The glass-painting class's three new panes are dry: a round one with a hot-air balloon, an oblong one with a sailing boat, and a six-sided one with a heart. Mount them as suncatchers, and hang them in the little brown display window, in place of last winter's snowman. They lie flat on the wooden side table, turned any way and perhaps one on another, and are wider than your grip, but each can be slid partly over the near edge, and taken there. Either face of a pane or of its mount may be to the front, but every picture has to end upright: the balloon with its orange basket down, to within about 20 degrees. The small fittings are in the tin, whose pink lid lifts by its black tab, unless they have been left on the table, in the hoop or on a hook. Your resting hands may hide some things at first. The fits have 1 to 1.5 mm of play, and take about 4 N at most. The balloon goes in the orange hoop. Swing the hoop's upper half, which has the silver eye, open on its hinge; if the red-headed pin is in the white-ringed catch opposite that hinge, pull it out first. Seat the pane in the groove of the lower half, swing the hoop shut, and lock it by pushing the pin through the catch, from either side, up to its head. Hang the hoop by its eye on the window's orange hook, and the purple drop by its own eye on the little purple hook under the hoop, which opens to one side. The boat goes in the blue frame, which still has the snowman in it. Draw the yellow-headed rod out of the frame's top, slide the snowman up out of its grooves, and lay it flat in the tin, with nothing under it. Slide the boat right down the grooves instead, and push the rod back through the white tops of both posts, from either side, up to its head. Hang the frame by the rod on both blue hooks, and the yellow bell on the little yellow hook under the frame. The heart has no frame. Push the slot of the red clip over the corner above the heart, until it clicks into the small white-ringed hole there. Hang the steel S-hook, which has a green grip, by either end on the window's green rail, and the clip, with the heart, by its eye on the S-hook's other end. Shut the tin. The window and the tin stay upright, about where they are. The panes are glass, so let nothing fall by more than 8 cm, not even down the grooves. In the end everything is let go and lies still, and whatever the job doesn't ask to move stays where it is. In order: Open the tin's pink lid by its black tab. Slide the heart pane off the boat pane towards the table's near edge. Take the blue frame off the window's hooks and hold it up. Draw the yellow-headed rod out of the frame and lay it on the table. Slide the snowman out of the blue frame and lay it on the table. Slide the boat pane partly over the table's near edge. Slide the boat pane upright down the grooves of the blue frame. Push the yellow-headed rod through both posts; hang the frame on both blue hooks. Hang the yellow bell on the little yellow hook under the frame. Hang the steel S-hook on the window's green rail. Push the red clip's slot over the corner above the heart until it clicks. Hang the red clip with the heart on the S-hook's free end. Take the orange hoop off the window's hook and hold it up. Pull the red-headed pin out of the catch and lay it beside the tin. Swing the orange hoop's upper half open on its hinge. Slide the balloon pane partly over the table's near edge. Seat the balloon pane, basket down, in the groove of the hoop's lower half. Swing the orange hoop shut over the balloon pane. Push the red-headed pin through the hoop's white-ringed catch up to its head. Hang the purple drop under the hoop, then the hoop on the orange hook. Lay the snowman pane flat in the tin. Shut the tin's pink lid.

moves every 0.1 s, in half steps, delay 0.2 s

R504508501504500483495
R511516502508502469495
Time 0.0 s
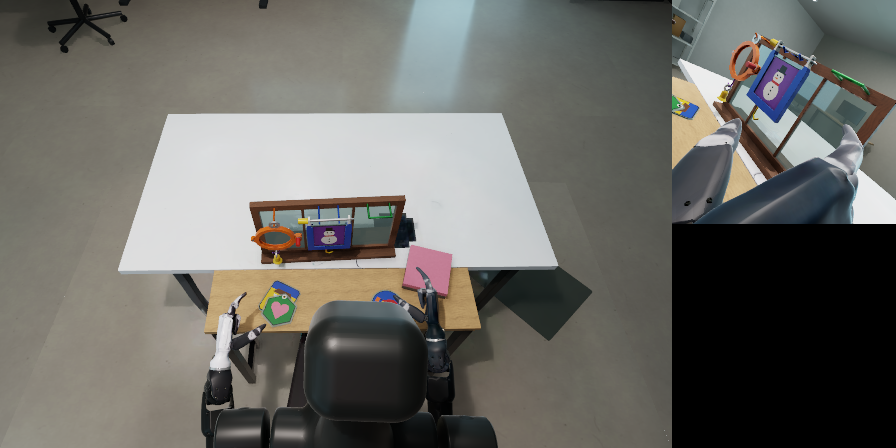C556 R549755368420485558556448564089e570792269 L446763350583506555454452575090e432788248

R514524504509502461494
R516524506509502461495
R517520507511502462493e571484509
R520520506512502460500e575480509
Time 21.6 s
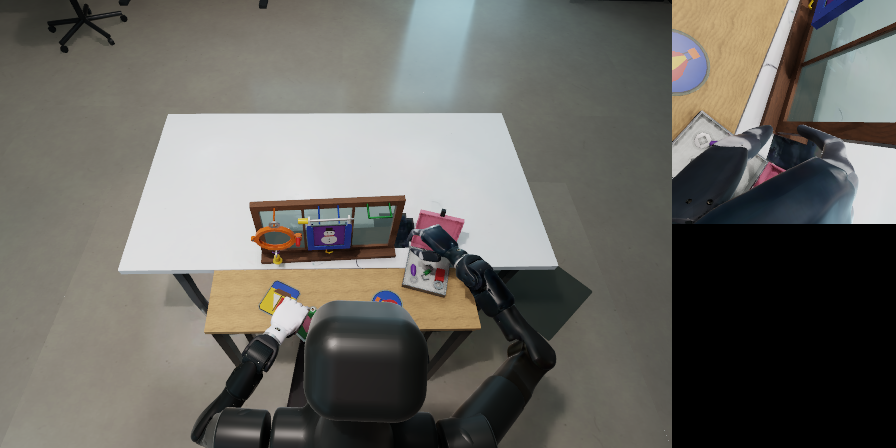C556 R555755401436573523471448580023e618743316 L475790355513596525547472584000e422787281

R457500496477504535500
R456502495475502534500
R455500496475502534500
R453496498477504535500
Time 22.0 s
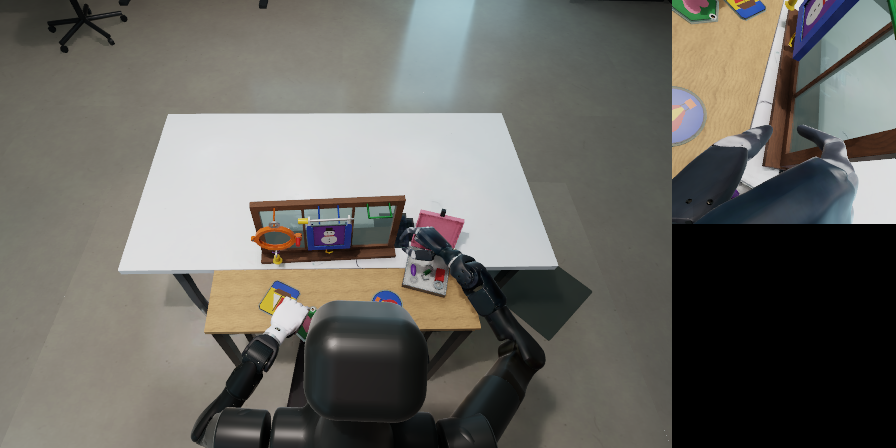C556 R549753400421559516485456589023e614748318 L475790355513596525547472584000e422787281

R452494500477504535500
R447494501477502535500
R446490502477502535500
R442484507477502535500
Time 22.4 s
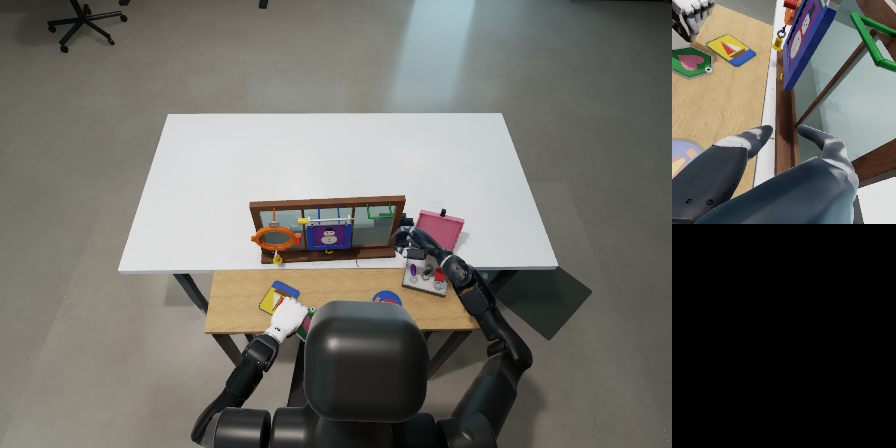C556 R541751401409541510497469595023e608752320 L475790355513596525547472584000e422787281

R440482511477504535500
R439480512480502534500
R442478512483502529500
R449480512485502523500e471496522
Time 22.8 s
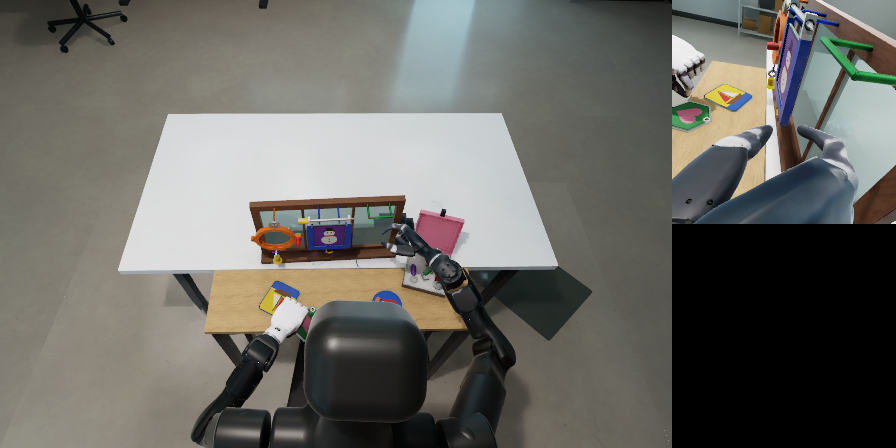C556 R533748403403521508505485599023e601756322 L475790355513596525547472584000e422787281

R465484506493500514500e493484517
R480482508497500508500
R488476514498504511500
R483482511495504511500
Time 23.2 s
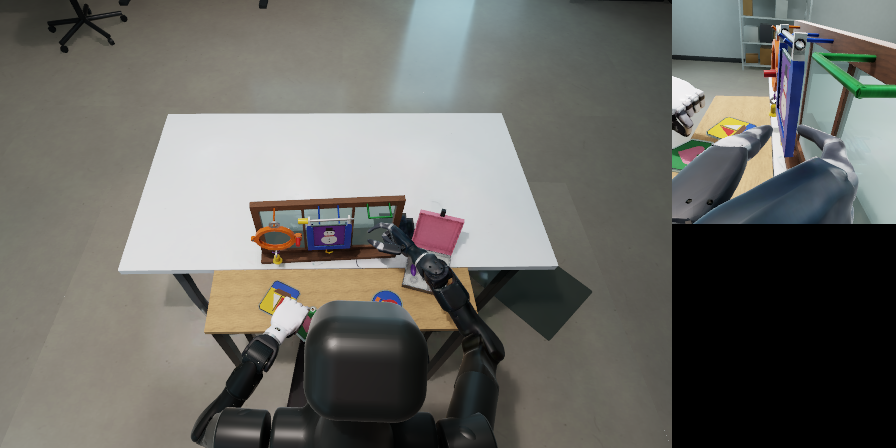C556 R525746404401510507507494600023e596757325 L475790355513596525547472584000e422787281

R479490506493500510500e499486512
R479492503494500508500e506480513
R491482511500502507500
R498476513500504507500
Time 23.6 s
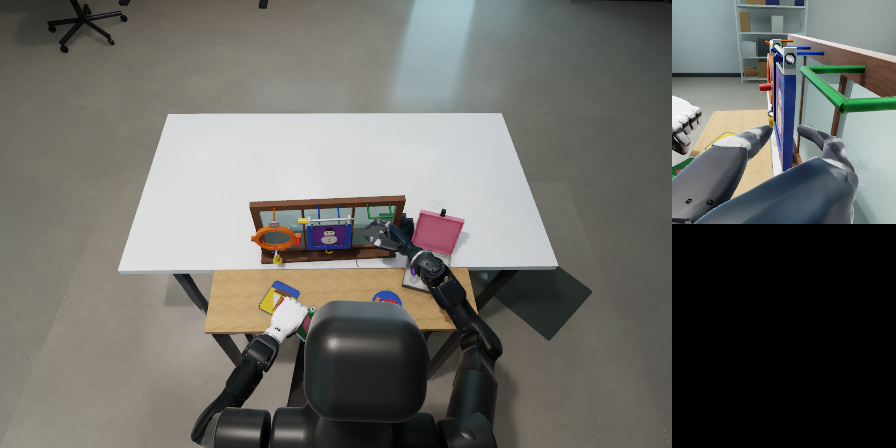C556 R521746404400504507507501600023e595756327 L475790355513596525547472584000e422787281

R491488506497502508500
R492492504e507484507
R494498501e510484507
R504492505
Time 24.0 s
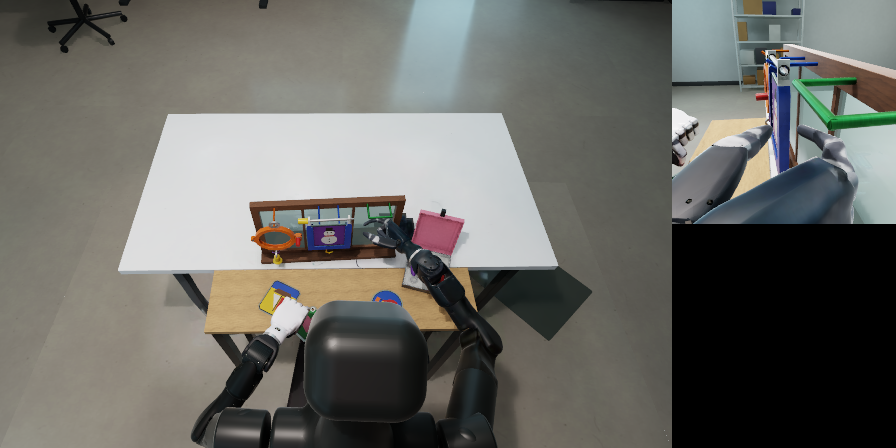C556 R520743406400499509509502600023e595754328 L475790355513596525547472584000e422787281

R512484508
R505494503
hold
hold
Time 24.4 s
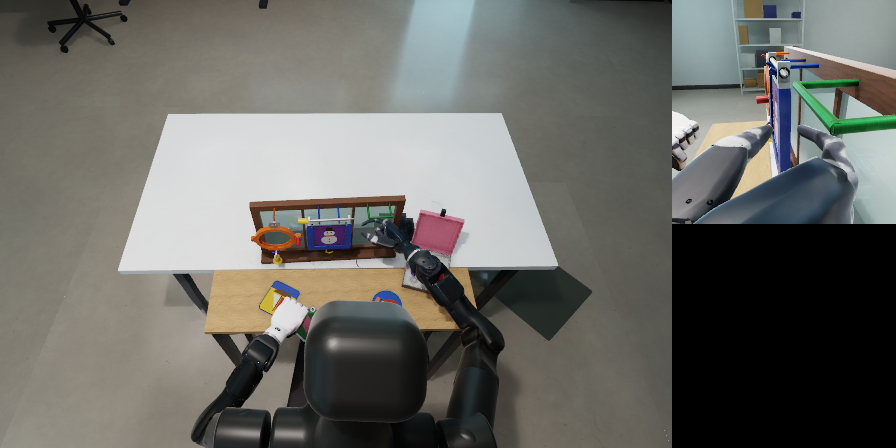C556 R520742406400499509509501600023e595753329 L475790355513596525547472584000e422787281

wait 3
R494500501500500500505
R487500501500500500505
R483498501
R480500501e503478514
R478500500e504474515
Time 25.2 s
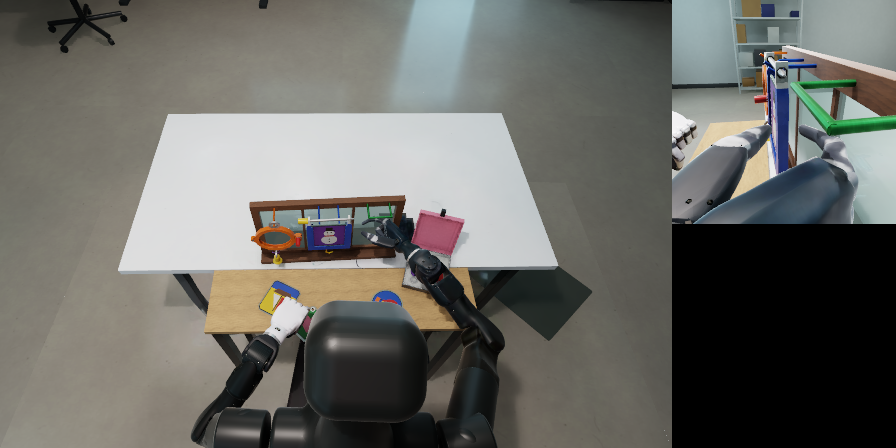C556 R520742407401500510510501599025e595752329 L475790355513596525547472584000e422787281

R488488507
R495482511
R485494504
R482500502e497482512
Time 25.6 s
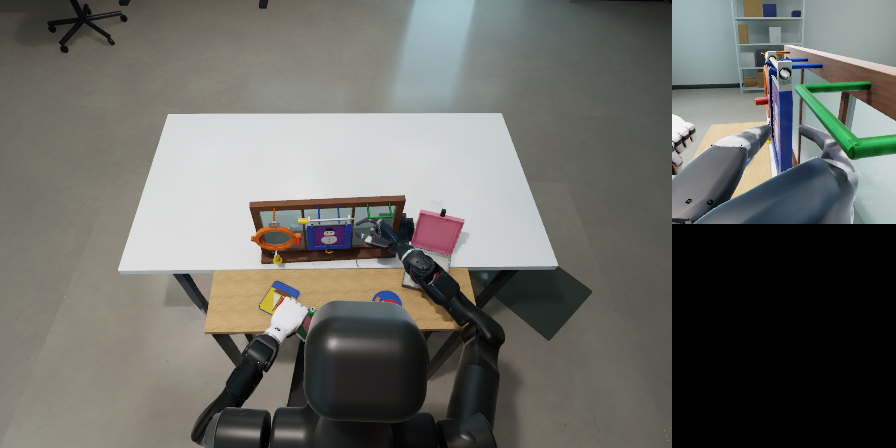C556 R516742407400500509509501600025e595749331 L475790355513596525547472584000e422787281

R478500500e497480515
R485490504
R491484506
R486496503
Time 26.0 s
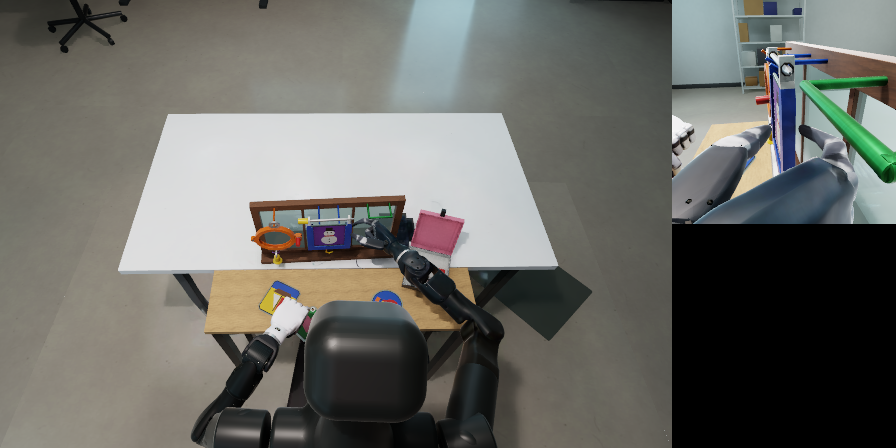C556 R513743407400500509509501600025e594747333 L475790355513596525547472584000e422787281

R484500502
R480500501e492486512
R478500500e494482513
R489492502
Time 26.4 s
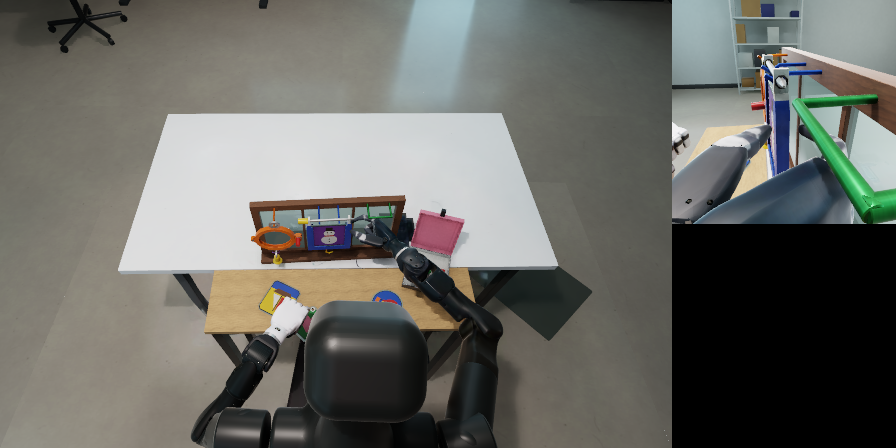C556 R511743407400500510510502600025e593746334 L475790355513596525547472584000e422787281

R497486505
R498496503
R497500501
R498500499500498500471
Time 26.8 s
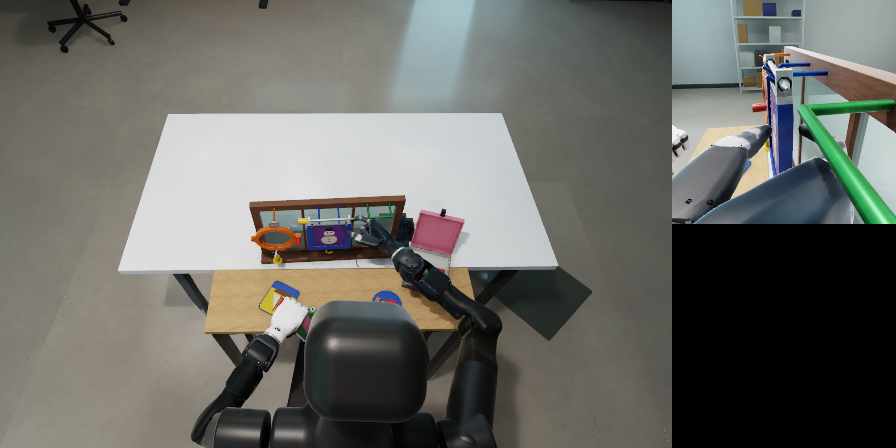C556 R509742408400500509509501600025e592744335 L475790355513596525547472584000e422787281

R498500499500498500471
R500500500500498500492
R498500499500498500493
R500500500500500500493
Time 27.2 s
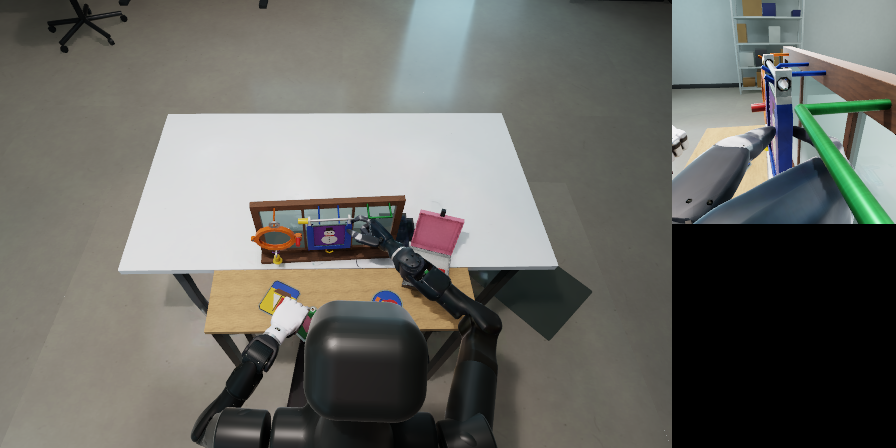C556 R509742408400500509509501600012e592744335 L475790355513596525547472584000e422787281

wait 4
R498494499
R499488497
R499488497
R499484497
R502482497
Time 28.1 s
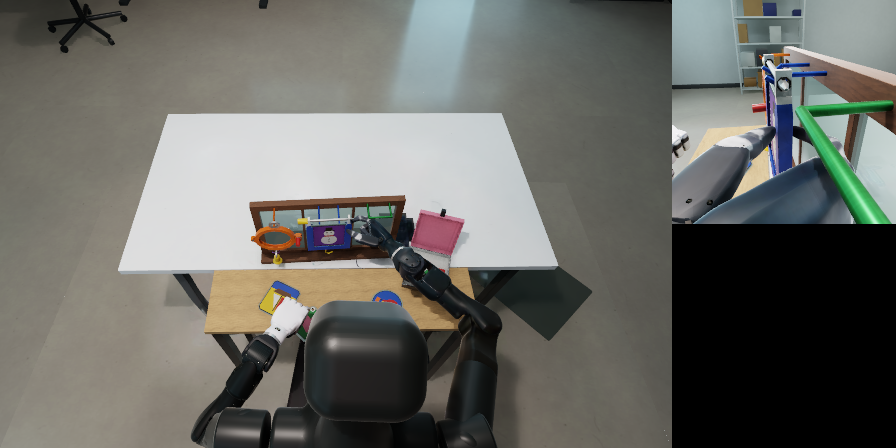C556 R509742407400501509509502600012e592744336 L475790355513596525547472584000e422787281

R501482498e510478507
R503486499e508480506
R505482503
R505486503
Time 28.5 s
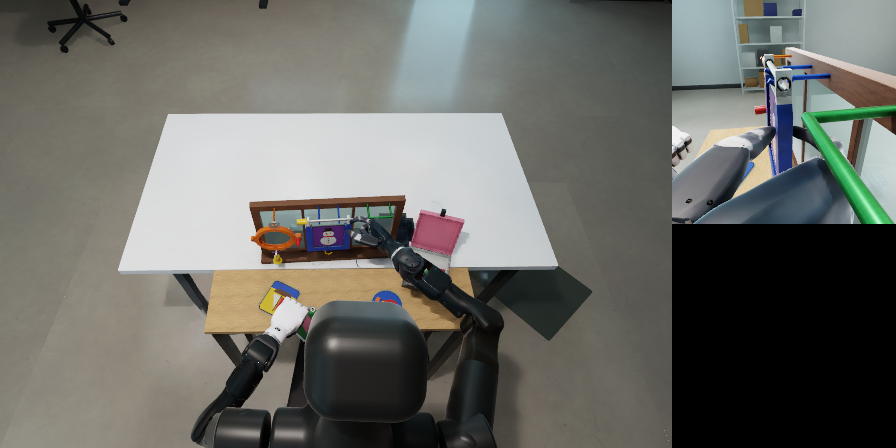C556 R508741407400501508508503600012e593742336 L475790355513596525547472584000e422787281

R502490501
R502492501
R500492500
R500494500
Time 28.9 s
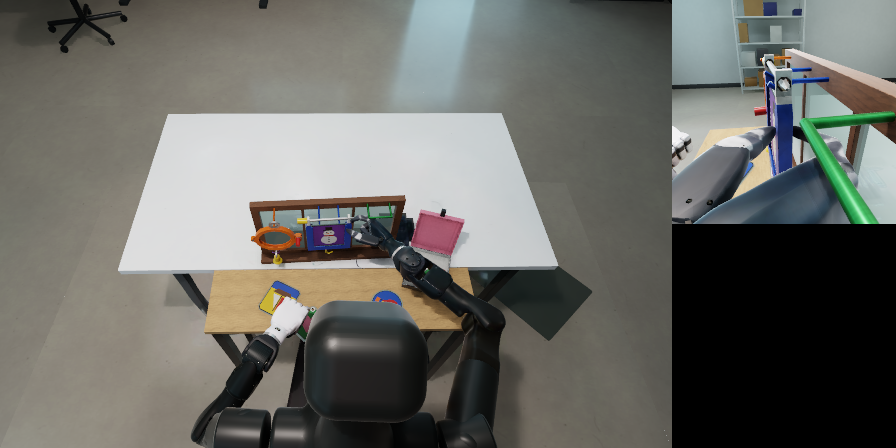C556 R509740407400501509509502600012e593741336 L475790355513596525547472584000e422787281

R500496500
hold
hold
R501496491 L517476504510506499514
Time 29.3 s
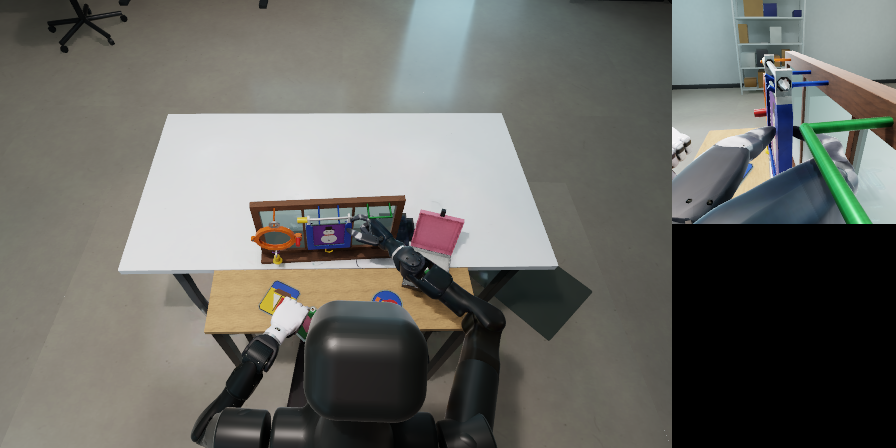C556 R509740407400500509509501600012e594741336 L475790355513596525547472584000e423787282

R502494482 L534450506519510501507
R503496478 L542434509526512500500
R504504486 L532454507517508499500
R505508477 L530456505517508499506
R505510463e527494489 L536446507521510502506
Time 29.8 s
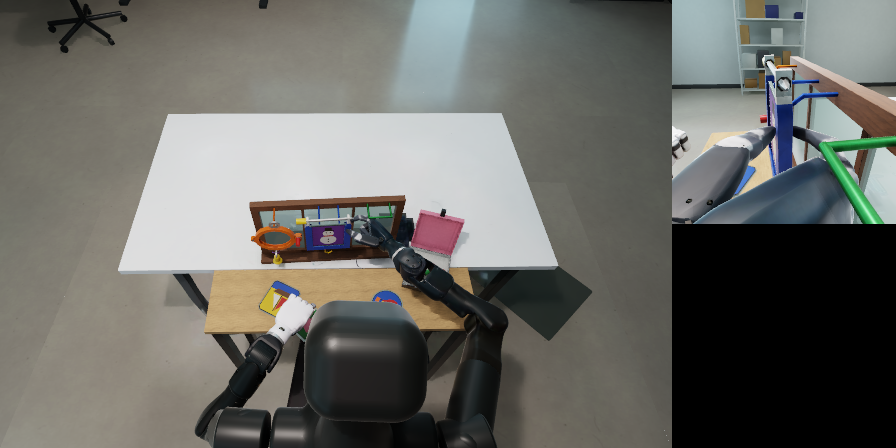C556 R508737404400500508508500600012e596740335 L480781356515592535551462577004e425787285

R506508451e533492486 L546434507526514500500
R510504471 L532456507517508499500
R525502473500502507493 L532456507517508499506
R534512463499504516493 L538444508522510500506
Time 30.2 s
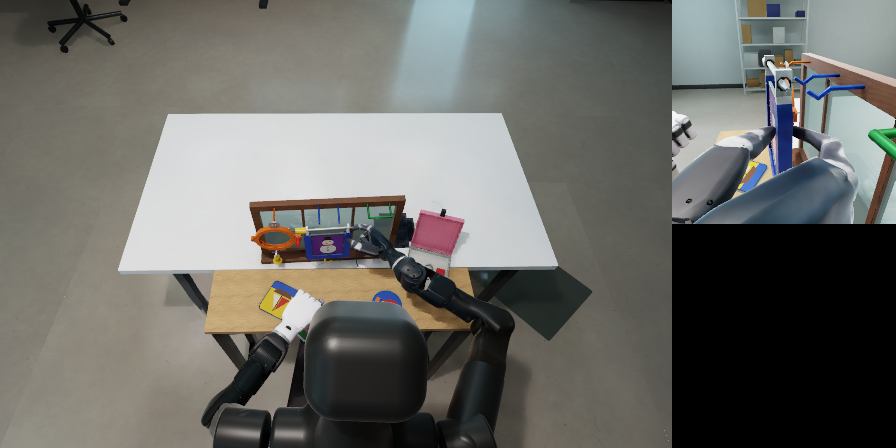C556 R509738397400500508508500600012e600741333 L486772357517588545556454569004e428787291

R540522450497504519493 L545430508526514500505
R528532468494504508493 L530454505517510499500
R533530479495504511493 L530454505517508499507
R542522480497504519493 L536446507522510500507
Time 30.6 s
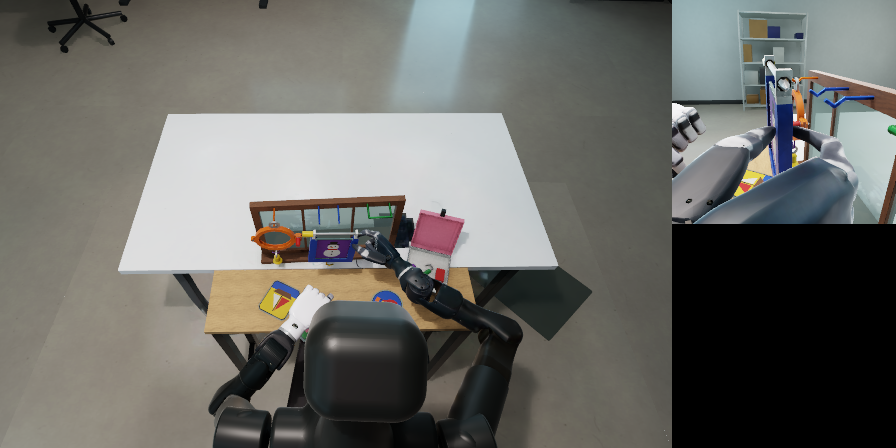C556 R514738390401489510510501600012e604745328 L493762359520581555560445559008e432786298

R550522475497506527493 L548430508526512500505
R531536482494504513493 L530452505519508501500
R531534482494502513493 L533452505519510501508
R537522477497502522493 L536444507522510500508
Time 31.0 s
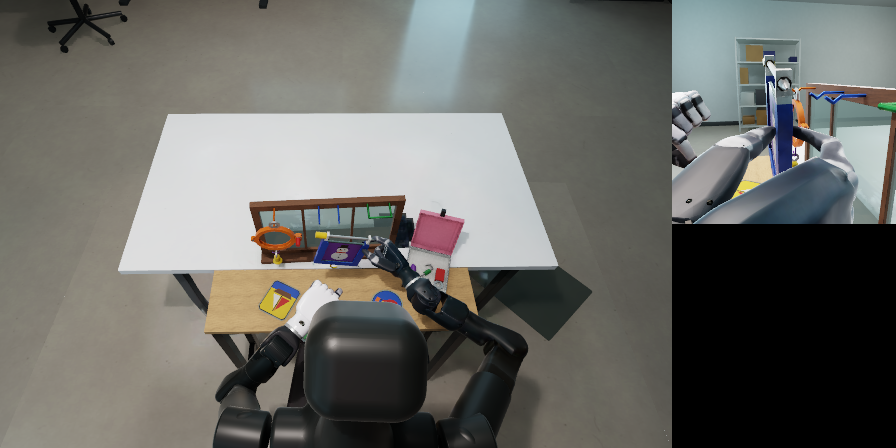C556 R521739387404476513513502599012e608751321 L499753360523574563563439548012e435784305

R548522474497506527493 L545430508527512499506
R529534481494504513493 L531452504517508499500
R528534480494502513493 L531454504517510499507
R537522477498502521493e492558440 L536446507523510501507
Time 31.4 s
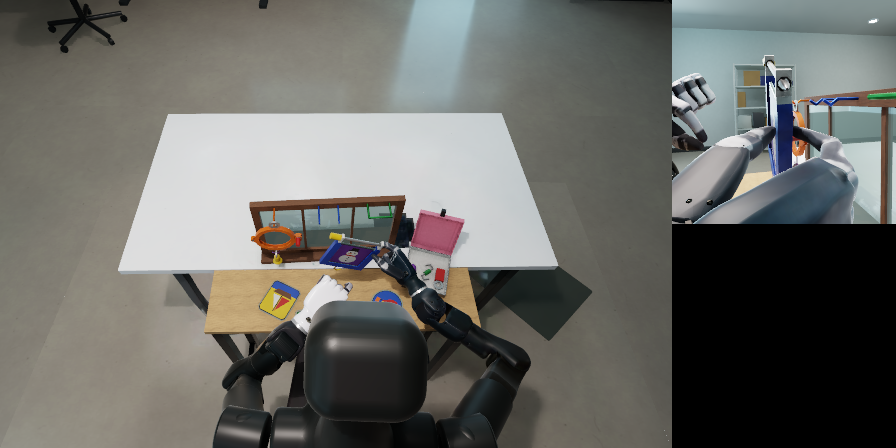C556 R527741384408463516515505599012e610757313 L505743362527565571565433536016e439781312

R547522476497506527493e485570428 L545432508526512500506
R523544479489502517493 L531454504516508501500e502468544
R512552474487498516493 L531452504519510501508e499464545
R533528476495502523493e477552441 L536444507523510501507
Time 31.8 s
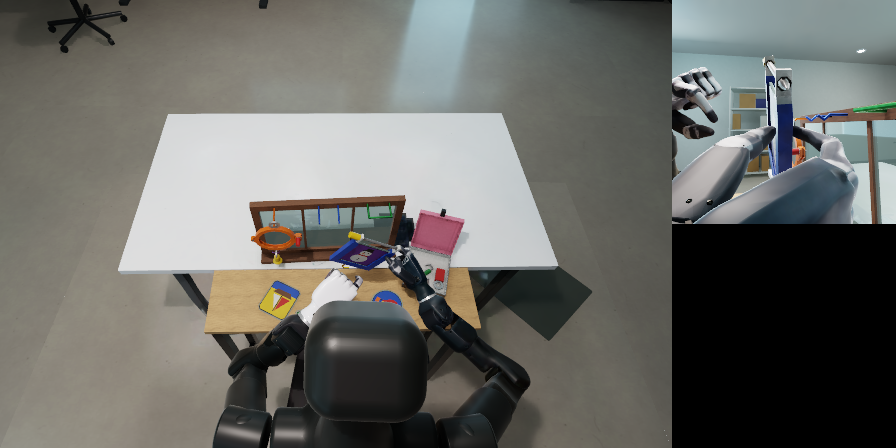C556 R535742380414452517517506598012e609765305 L511734363531556576567430524021e442777319

R540520476498506525493e469558434 L539438509524510499505
R517538478492502516493 L528456504517508499500
R504544479491498513493 L524462504516506501508e500468533
R517524485496502514493e467538456 L522466503513506502508e495466533
